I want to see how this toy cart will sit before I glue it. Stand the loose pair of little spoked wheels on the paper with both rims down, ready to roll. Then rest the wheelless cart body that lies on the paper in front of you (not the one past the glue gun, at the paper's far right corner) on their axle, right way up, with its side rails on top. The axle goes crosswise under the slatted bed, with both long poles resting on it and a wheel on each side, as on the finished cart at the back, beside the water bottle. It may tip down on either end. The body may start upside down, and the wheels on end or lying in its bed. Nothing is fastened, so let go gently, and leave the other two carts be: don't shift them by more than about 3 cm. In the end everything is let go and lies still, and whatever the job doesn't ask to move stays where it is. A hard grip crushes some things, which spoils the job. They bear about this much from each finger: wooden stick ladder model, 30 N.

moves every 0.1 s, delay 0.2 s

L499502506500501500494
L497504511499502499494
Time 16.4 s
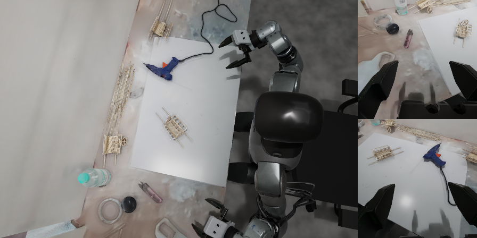C577 R541700357422558478476504597082e604697348 L518704223433559544552496585082e578701214

L496505516
L496505516498502499500
L497504515e497498498
L497505515498503499490e497497497
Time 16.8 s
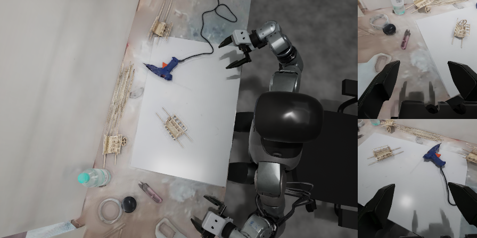C577 R541700357422558478476504597082e604697348 L516706227434560545554495584076e576702214

L498505519499504498490
L497505519499504499494
L497505519499504499500
L498505520499504498500
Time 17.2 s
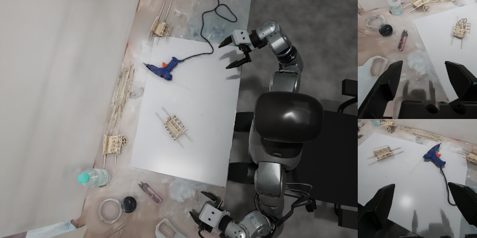C577 R541700357422558478476504597082e604697348 L515707232435562544554497584067e575702213

L498505519499504498500
L498505520500504498500
L499504513500503499500
L499504514499503499491
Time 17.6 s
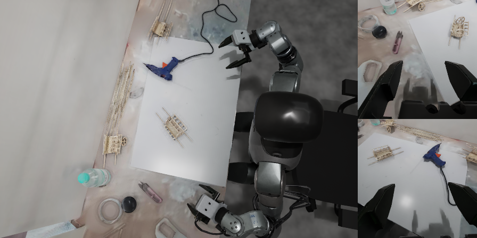C577 R541700357422558478476504597082e604697348 L514709237437563545556497582067e572701212

L498505515498503499491
L498505519500504498494
L498506519500504498500
L498506519500504498500
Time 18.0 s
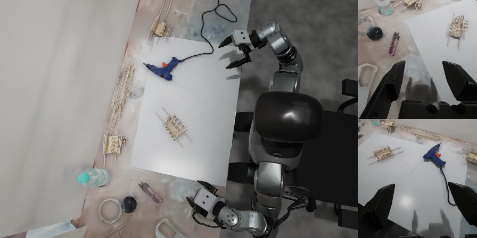C577 R541700357422558478476504597082e604697348 L513710241438564545558499581059e570701211

L498506520500504498500
L499505520500504498500e494491493
L500504515500503498500e500487491
L499503515500503499491
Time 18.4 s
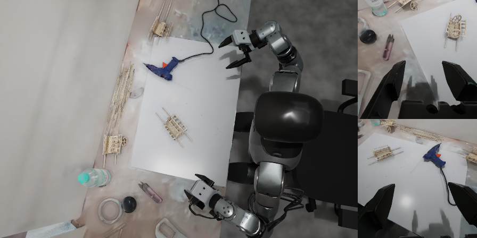C577 R541700357422558478476504597082e604697348 L511712247441566546561499579058e566700211

L496502517501503500491
L497503519501503499494
L497504519501503499500e492484492
L498504519500503498500e491482491
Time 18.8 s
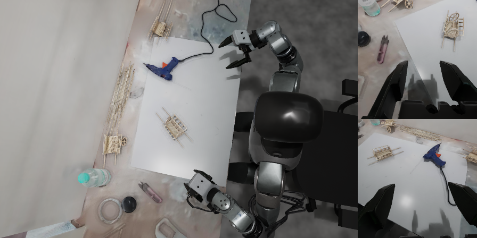C577 R541700357422558478476504597082e604697348 L510714251442567547563500578050e565697209

L496504519
L496502520502502499500
L498503515
L499504514500502498490
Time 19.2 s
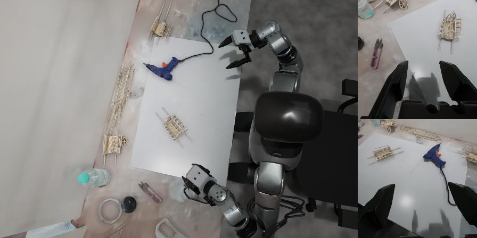C577 R541700357422558478476504597082e604697348 L509715257444568547565500576049e561693207

L498504515500502499490
L497504517499503499494
L498505517500503498500e482494502
L498506517499503498500
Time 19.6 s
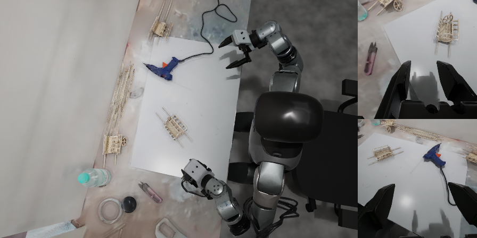C577 R541700357422558478476504597082e604697348 L507717262446569548567500574040e555692207

L498506517500502498500
L498505518500502498500
L499504512
L499505513500502497491
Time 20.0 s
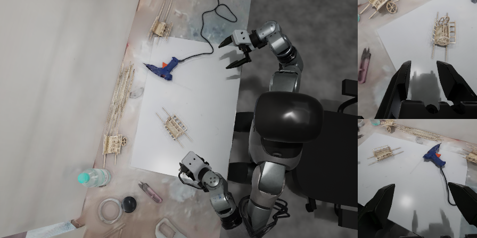C577 R541700357422558478476504597082e604697348 L506719268448570549569501572040e549692209

L498504514500502498491
L497504517499502499494
L498505516499502498500
L498506516499503498500
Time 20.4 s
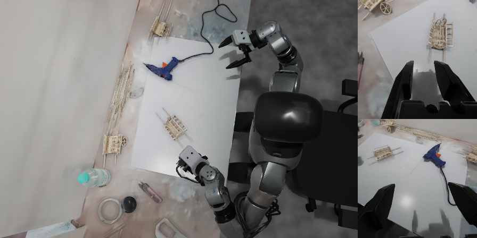C577 R541700357422558478476504597082e604697348 L505720273450571550570500571032e544693212

L498505516499503498500
L497505516498503499500
L497502511
L497503511499502499490
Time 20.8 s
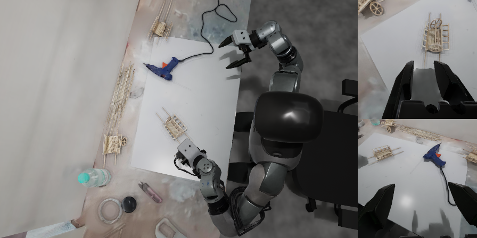C577 R541700357422558478476504597082e604697348 L504722278453573550573499569031e539696217

L496502513499502500490
L495501517500502500494
L495502515499502500500
L494502514
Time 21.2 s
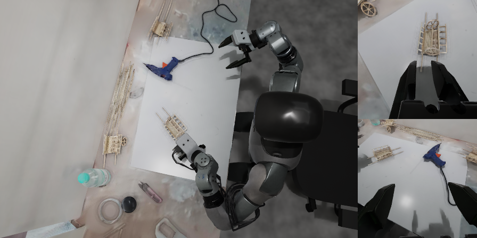C577 R541700357422558478476504597082e604697348 L504724283456574551574498567022e536697221

L494501513499502501500
L494500512
L494499510499502501500
L495498510
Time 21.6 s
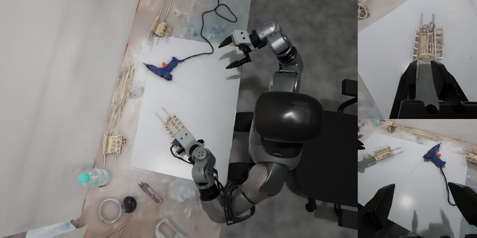C577 R541700357422558478476504597082e604697348 L502726287458576550575498566022e533699225

L495497509500501502494
L495497509500501502494
L495497509
L495496508
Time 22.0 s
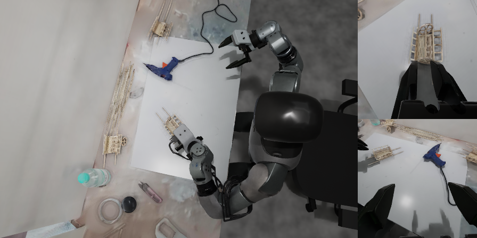C577 R541700357422558478476504597082e604697348 L502727290459577550576498565017e531699228

L495496507500501502500
L495495507
L495495507
L496495507501501501500
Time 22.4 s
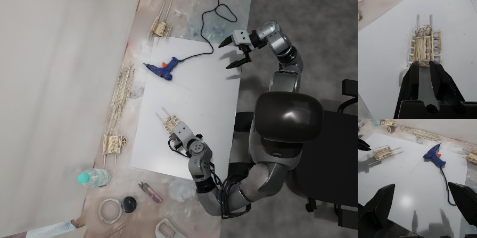C577 R541700357422558478476504597082e604697348 L501728291460577549577499564017e530700230

L495494507
L496495507
L496495507
L496494507501502502500
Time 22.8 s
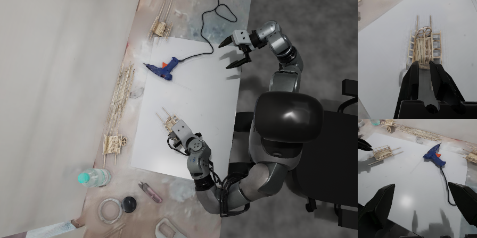C577 R541700357422558478476504597082e604697348 L501729293460578549577499564017e529700232

L496494507501502502500e498503509
L496494507e499504509
L495493507
L494494505
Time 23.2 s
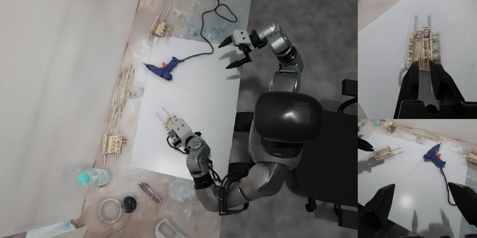C577 R541700357422558478476504597082e604697348 L501729295462578550578498562017e529700233

L495493506
L495493505
L496492504
L497493504
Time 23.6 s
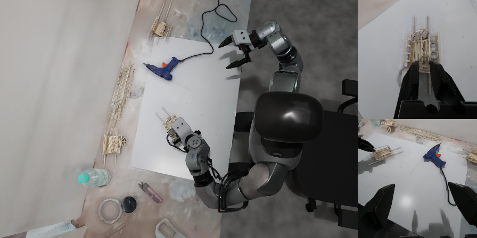C577 R541700357422558478476504597082e604697348 L500730295462578549578498563017e529701235

L497492504
L497492504
L498494503
L499496502
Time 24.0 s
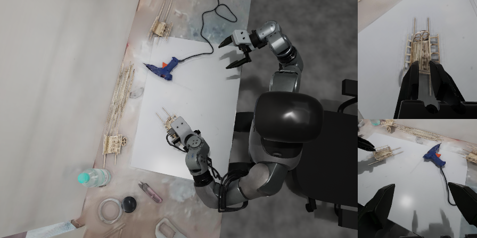C577 R541700357422558478476504597082e604697348 L500729295461577550578499563017e529701235

L499497501
L499498501
hold
hold
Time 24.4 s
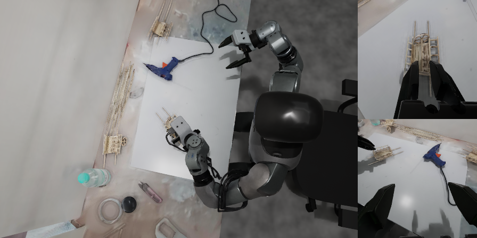C577 R541700357422558478476504597082e604697348 L499728296460577550578499563017e529701235

hold
L498504503
L496508505
L494512505
L493513503
L494512503
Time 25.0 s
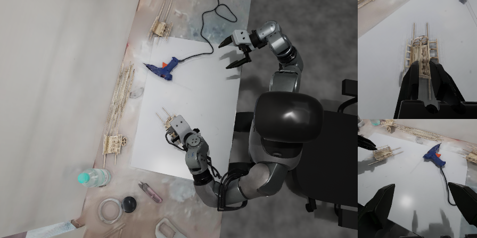C577 R541700357422558478476504597082e604697348 L499730297460576551578499563017e529701236

L496508502
L497508502
L497508503
L496508503
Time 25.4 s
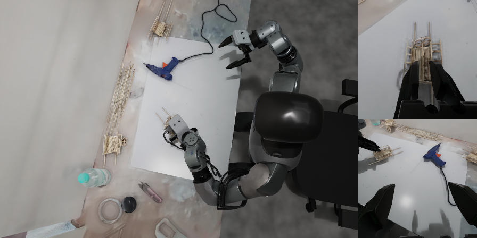C577 R541700357422558478476504597082e604697348 L497732299460576551578499563017e529702237

L496508503
L497508502
L497507502
L497506502499499500500
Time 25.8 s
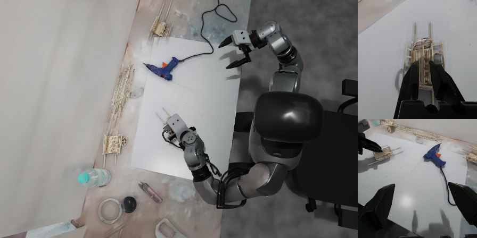C577 R541700357422558478476504597082e604697348 L496734300460576551578499563017e529702238

L498506502
L499506502
L498505500
L498505501
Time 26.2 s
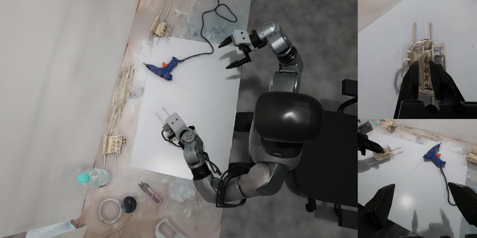C577 R541700357422558478476504597082e604697348 L495736301460576550577499564017e529702239

L498505501
L498505501
L498505501
L499505502
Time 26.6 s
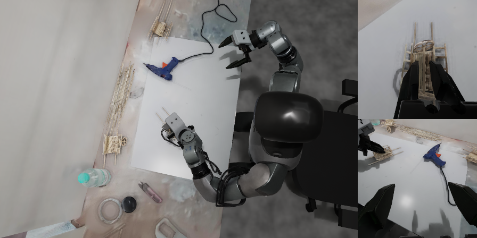C577 R541700357422558478476504597082e604697348 L494737301460577550577499564017e528703240

L499505502
L498505502
L498504501
L499504501
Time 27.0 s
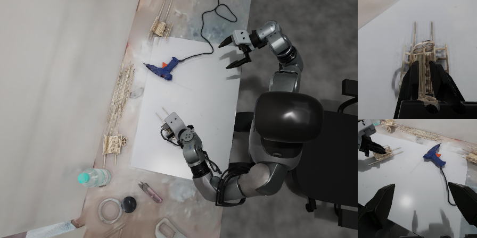C577 R541700357422558478476504597082e604697348 L494738302460577550577499564017e528703240

L500503500
L500502500
L500502500499500500494
L500502500499500500494
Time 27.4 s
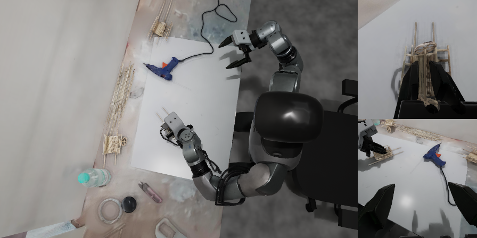C577 R541700357422558478476504597082e604697348 L493739302459576550577499564017e528703241

L500501500499500500492
L500501499499500500493
L500501499500500500495
hold
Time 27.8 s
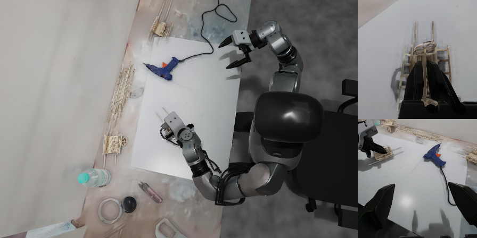C577 R541700357422558478476504597082e604697348 L494739302460577550577499564005e528703241

hold
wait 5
R497501497502497499500 L500494499
R495503494503494499500 L501488499
R493504491505492499500 L501483500
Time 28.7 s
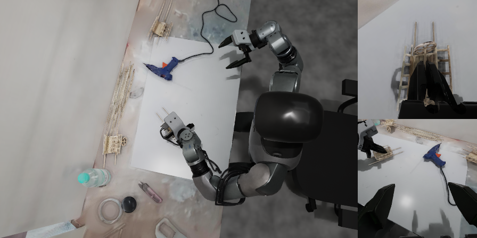C577 R541700357422558478475504597082e603696348 L493739302459577550577500564002e528703241

R495503493504494499500 L501484504
R493502493505493499500e505490505 L502484504501502500500
R492503493506492499500e505487507 L503483504
R491504488505489499500 L504479504502503500500
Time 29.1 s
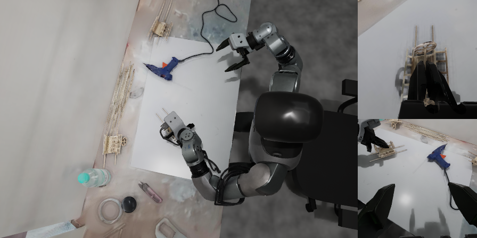C577 R539701354424560475469500595082e603696349 L493736301459577549577501564002e527702241

R490504488504490499500 L504480504502503499500
R490504488505489498500 L509483505502506499500
R490505488506489498500 L513488505502508500500
R489506487507488498500e495489510 L517490505502510500500
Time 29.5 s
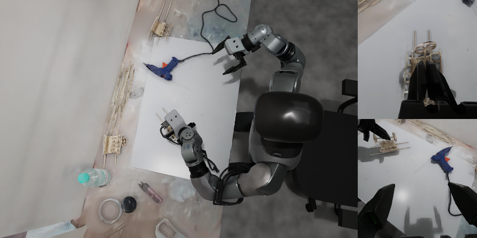C577 R536703351429564470457495590082e603692352 L495730302461577550579501561002e526700241

R491505491506491499500e497489508 L514492505502508500500
R492504490504491499500 L516496505502509499500
R492503491503492499500 L517498505502510499500
R491503490505491499500 L519500504502511500500
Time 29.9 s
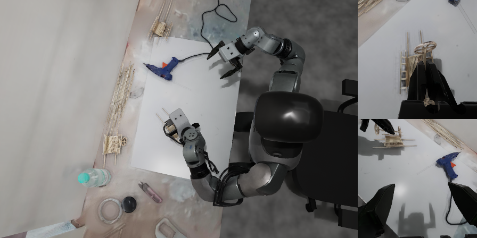C577 R533705347435568466446489584082e601689355 L499728303465576554584501554002e526699240

R491504490505491499500 L519500504501511501500
R494503493504493499500 L515500503501509500500
R493503494505493499500 L515500504501509500500
R492503495505493499500 L515501503501510500500
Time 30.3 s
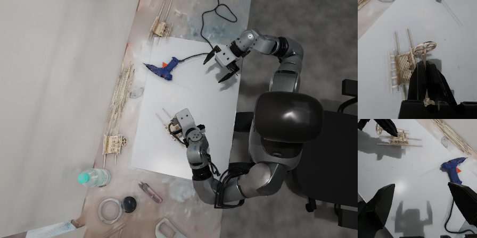C577 R531706343440571462437487576082e598687357 L505728304472575560590500543002e526700238

R490503493506492499500 L517501504501511501500
R491504493506492499500 L517500504502511501500
R493503495505494500500 L515500504502508500500
R493503495505494500500 L514500503502508500500
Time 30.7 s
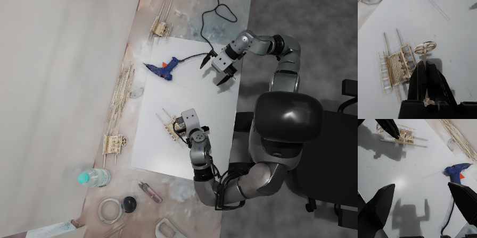C577 R528708340445574461429484569082e595685359 L511728304479575563595500532002e527699237

R491502494505493500500e490487507 L516500504501509500500
R489502493506491500500e487485508 L517500504501511501500
R491503491505491499500 L518500505501511500500
R492502492503493500500 L513499504502508500500
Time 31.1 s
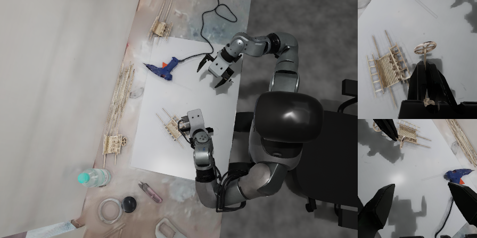C577 R526709339449577462424481563082e592683361 L515729305485574565597500523002e527699236

R493503493504493499500 L513499504502508501500
R491503492504492499500 L514500504502509501500
R490503492505491499500 L518502504501511501500
R491505491505491498500 L518502504501511500500
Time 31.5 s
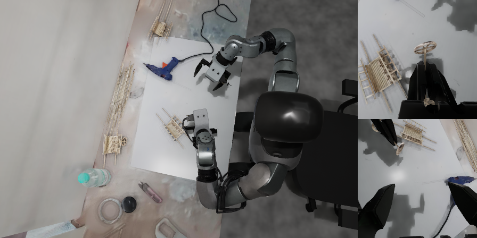C577 R524710335455580461417479552082e587679363 L521729306492574567599500511002e527699235

R494504495504494499500 L512500503501508500500
R493504495505493499500 L509503503502506500500
R490504494506492499500 L508506503502505501500
R487503491507489499500 L509509503502506501500
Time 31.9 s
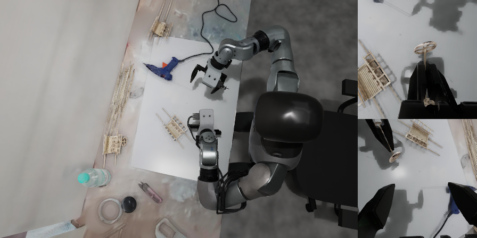C577 R522712332461583459412479543082e580677364 L525731307499573568600500501002e527699234

R492505493506492498500 L508507502501505501500
R493506494506492498500 L505508502501503500500
R491506493507491499500 L503510502
R488505492508489499500 L501512501
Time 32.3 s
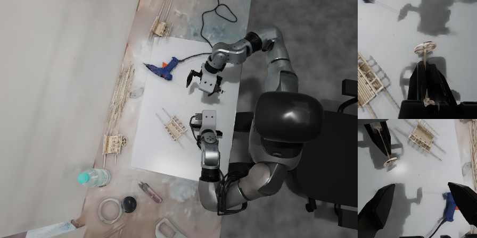C577 R519713328467586461407478530082e573676364 L528733307502573569600501496002e528699233

R490504494506491499500 L499511501
R490505494506492499500 L499508501
R489504493507491499500 L500506501
R486503490508489500500 L501505501
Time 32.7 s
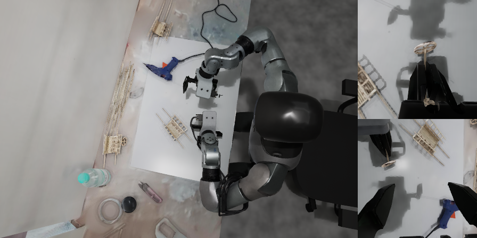C577 R516715326473589463404479519082e567676363 L528737307503572569600501495002e529700233

R489502494507491500500 L500504501
R489502494506491500500 L500502501
R488501493507490500500
R485501490507489500500
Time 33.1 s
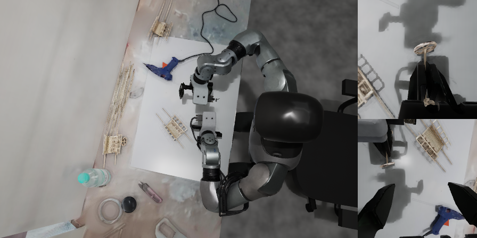C577 R513717322480592466402481506082e560677360 L528739307503572569600501495002e530701233

R487501493506491501500
R487501494506491501500
R486500492507490501500e482489490
R484499489507489501500e478487488
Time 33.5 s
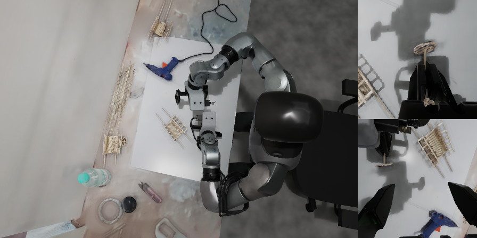C577 R510719319487595471402483491082e553677357 L528739307503572569600501495002e530701233

R488500492506491500500
R490502491505491499500
R488500491506490500500
R484499489507488501500
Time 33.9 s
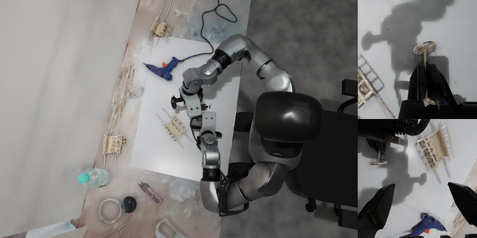C577 R507721316492597476403486478082e547675353 L528739307503572569600501495002e530701233

R486498492505491501500
R486498493505491501500e486488487
R486497492505491501500e486486486
R487497490505491501500
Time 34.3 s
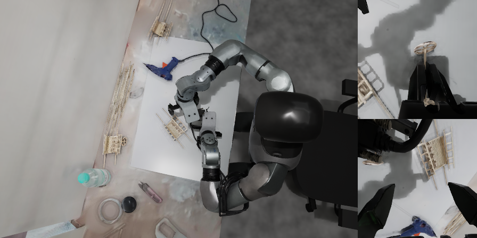C577 R504723313496598483406490466082e542674348 L528739307503572569600501495002e530701233

R489499490504492500500
R489497493503494501500
R489495493503494502500
R488494494504494502500e491488488
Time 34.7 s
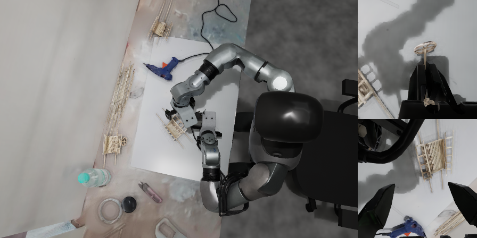C577 R502724309500599487410494456082e538672344 L528739307503572569600501495002e530701233

R488494493504493502500e491487486
R490495493502494501500
R492497494501495501500
R490494493501496502500
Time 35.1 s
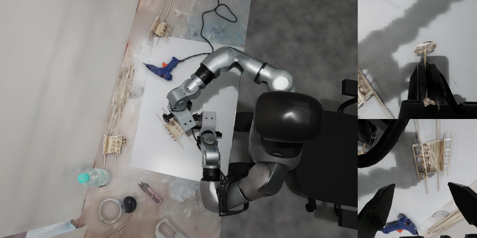C577 R500725308501600492414497449082e536670340 L528739307503572569600501495002e530701233

R490493493502496502500
R490493494502496502500
R491492496502497503500e495488491
R490492497502497503500e496487491
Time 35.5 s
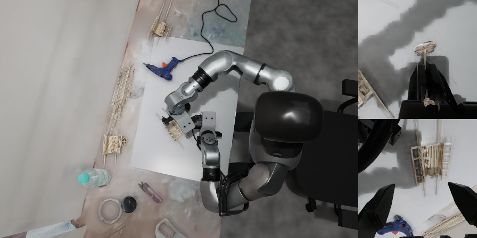C577 R499726306503600494416499445082e534670337 L528739307503572569600501495002e530701233

R492493495501497502500
R493495495
R492493494500497502500
R491492494500497502500
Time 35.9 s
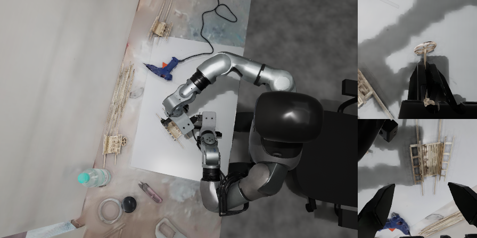C577 R498726306503600497418501443082e533669334 L528739307503572569600501495002e530701233

R491492494501497502500
R491492495501497502500
R491492495502497503500e496490489
R491492495502497503500e497489489
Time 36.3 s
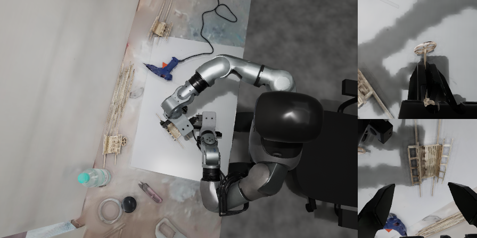C577 R497727305504600497420502440082e532669332 L528739307503572569600501495002e530701233

R492493495501498502500
R494494496
R494492497
R494491497
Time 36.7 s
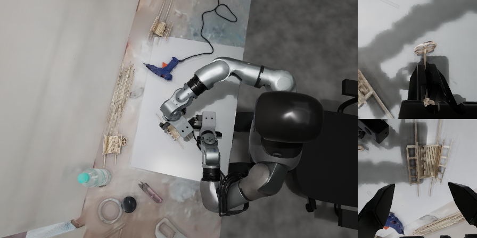C577 R496727304504600500422503438082e532668329 L528739307503572569600501495002e530701233

R494491497
R494491497499500503500
R496493498
R497496499
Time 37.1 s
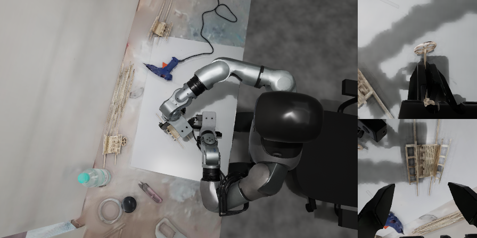C577 R495726304503600500422503437082e532667329 L528739307503572569600501495002e530701233

R498497499
R499499499
hold
hold
